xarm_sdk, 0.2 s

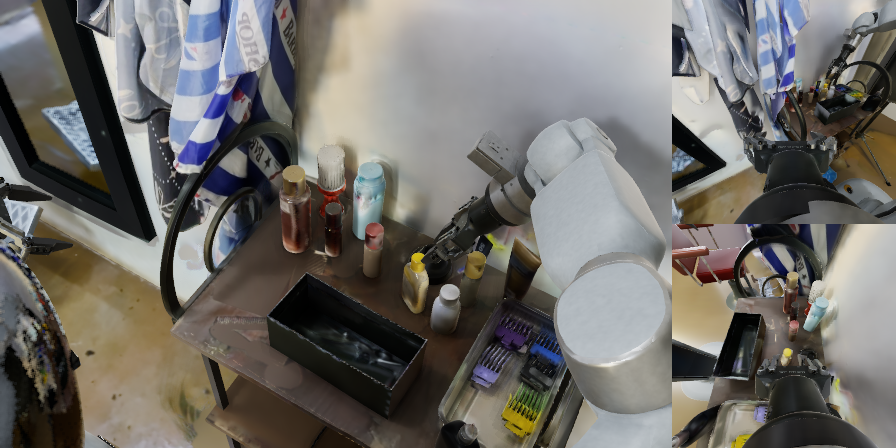R 621 18 157, -5 50 -87, 100 9 0, 42. L 300 458 233, 75 -31 -59, -39 -92 -3, 102. Camera 17 -229 947, 54 38 -75, 58 -82 0
right.set_servo_cartesian([621.3, 18.2, 156.9, -179.7, -30.0, 94.8])
right.set_gripper_position(354)
left.set_servo_cartesian([299.9, 458.2, 233.1, -177.5, -54.0, -25.3])
left.set_gripper_position(850)

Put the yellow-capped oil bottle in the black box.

right.set_servo_cartesian([619.4, 27.8, 133.9, -179.9, -30.1, 94.8])
right.set_gripper_position(348)
